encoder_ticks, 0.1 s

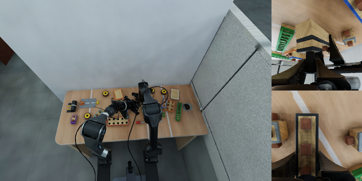R joints 5 115 -80 0 61 37, 377 -108 34, 0 2 -100, -50 -86 -1, 31. L joints -23 92 -45 -80 30 -74, 321 -78 105, 39 -66 -64, 86 51 0, 17. Camera -173 -37 1026, 56 -3 -83, -4 -100 0
2108,3354,1141,2053,2744,2468,31,1784,3095,1533,1133,2387,1208,17

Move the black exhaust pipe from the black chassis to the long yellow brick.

2106,3375,1148,2042,2732,2478,0,1783,3089,1523,1129,2394,1222,0
